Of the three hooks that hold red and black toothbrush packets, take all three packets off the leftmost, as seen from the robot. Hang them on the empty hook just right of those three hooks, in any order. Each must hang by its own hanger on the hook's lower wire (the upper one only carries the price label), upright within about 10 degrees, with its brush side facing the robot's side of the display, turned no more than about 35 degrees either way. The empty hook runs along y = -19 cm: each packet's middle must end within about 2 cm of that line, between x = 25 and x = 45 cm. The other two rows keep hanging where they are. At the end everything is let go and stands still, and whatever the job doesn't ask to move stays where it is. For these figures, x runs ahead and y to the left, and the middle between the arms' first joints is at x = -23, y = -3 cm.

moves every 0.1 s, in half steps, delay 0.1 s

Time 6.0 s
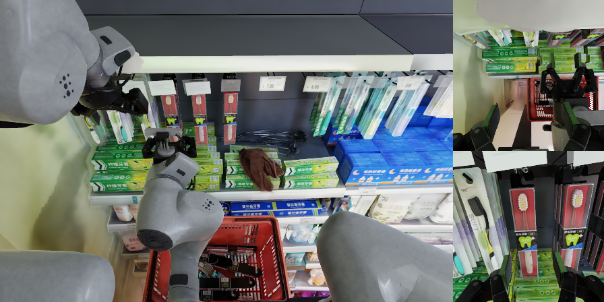C543 R464623403495502600600502505063e510620238 L441595374497589546600500506088e431547225

R502492504506500496500
R504492504506500496500
R504492504506500496500
R504492504506500496500
R504492504506500496500
R504492504506500496500
R504492504506500496500
R501494512506500498500
R497496518506502498500
R490502535506502498500
R485504547506502498500
R484504561506502498500
R483502571506502498500
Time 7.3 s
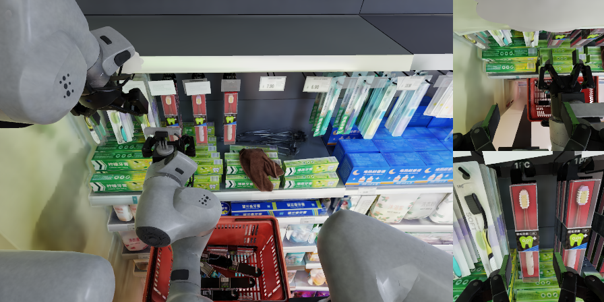C543 R463624405496502600600501504063e508619240 L441595374497589546600500506088e431547225

R486498567
R488494559
R490492539
R491492523506498498500
R493492508506498498500
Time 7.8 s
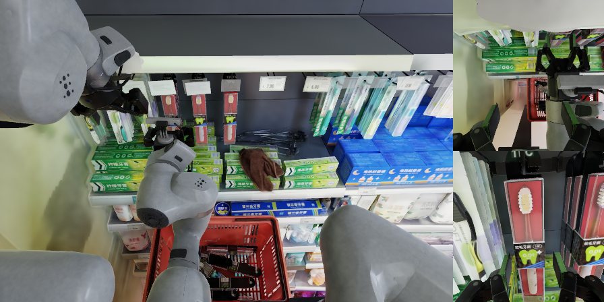C543 R462626417498502600600502502063e500619251 L441595374497589546600500506088e431547225

R494492500506498498500
R496492498506498496500
R496492500506498496500
R496492500506498496500
R498492500506500496500
R500492500506500496460
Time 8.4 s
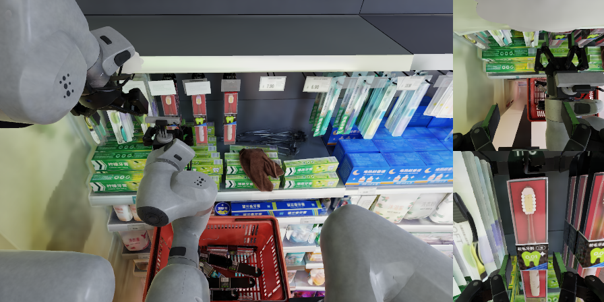C543 R461626418497502600600502503063e500619252 L441595374497589546600500506088e431547225

R502494502506500496460
R504496502504500496460
R506498502504500496460
R506498502504500496461
R506498502504500496461
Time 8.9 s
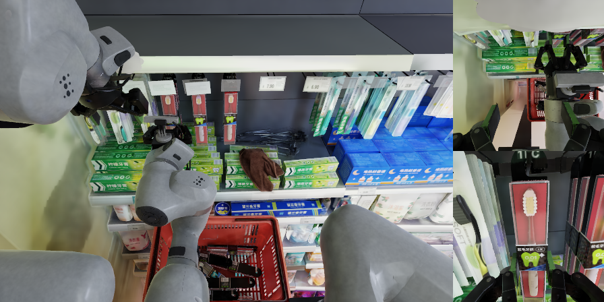C543 R460625418497502600600503503040e500619252 L441595374497589546600500506088e431547225

R506498502504500496461
R506498502504500496490
R506498502504500496490
R506498502504500496490
R506498502
R508494497
R508488494
R509486487
R507484482
R507484478
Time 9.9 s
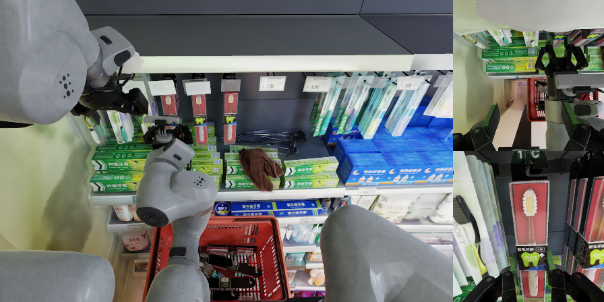C543 R461625417497501600600502503040e500619251 L441595374497589546600500506088e431547225

R507482478
R506484474
R508486469
R510490461
R511492457
